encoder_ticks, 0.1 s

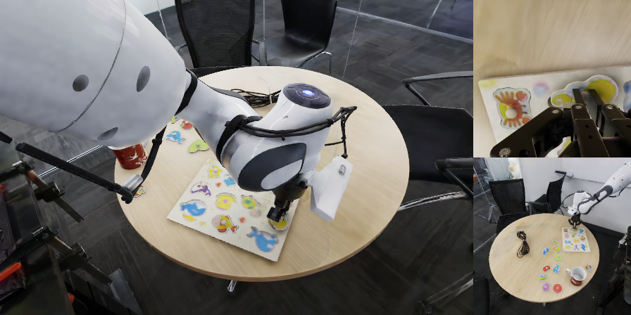R joints -47 74 24 -78 -35 142 -119, 601 -280 31, -1 7 -100, -95 -31 -1, 12. Camera 341 -493 589, 39 56 -73, 75 -65 -9
1515,2894,2327,1156,1650,3668,694,12

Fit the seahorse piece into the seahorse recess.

1527,2894,2332,1168,1650,3647,692,0
